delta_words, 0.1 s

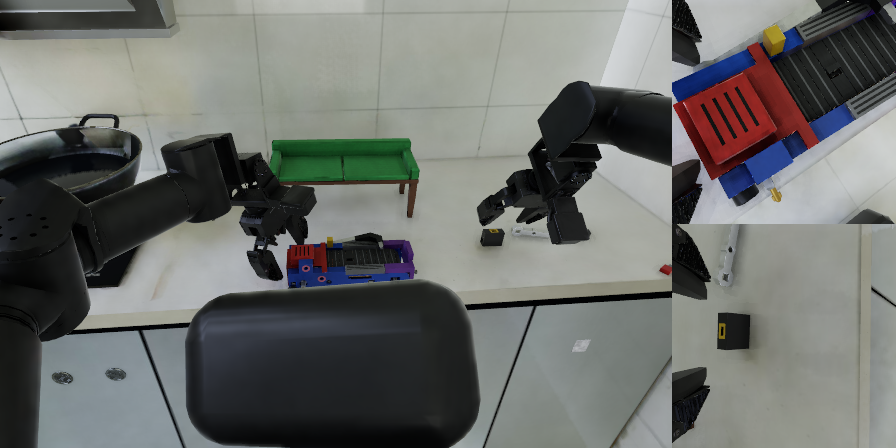R 350 482 733, -6 86 50, -99 -1 -10, 62. L -89 546 672, 32 94 11, -42 25 -87, 79. Camera 562, 0 55 83, 100 0 0

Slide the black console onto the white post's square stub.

R right 4 down 6 away 4 tipaway 0 open 1 L right 0 tipaway 0 open 1
